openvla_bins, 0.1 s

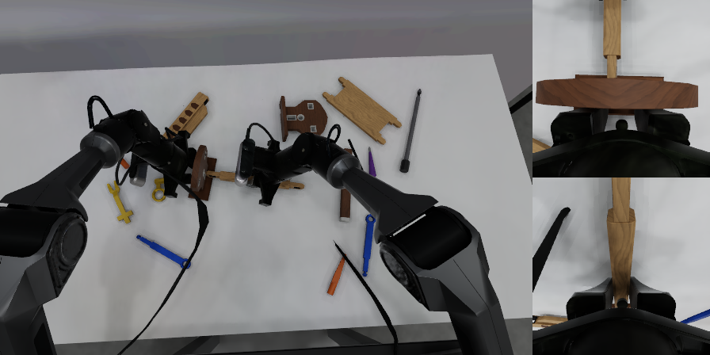R -30 3 789, -52 22 83, -14 93 -33, 18. L -162 -6 786, 34 34 88, -13 94 -31, 29. Camera 774, 0 -31 -95

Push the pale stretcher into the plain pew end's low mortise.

127 128 128 128 128 128 7 128 128 128 128 128 128 72
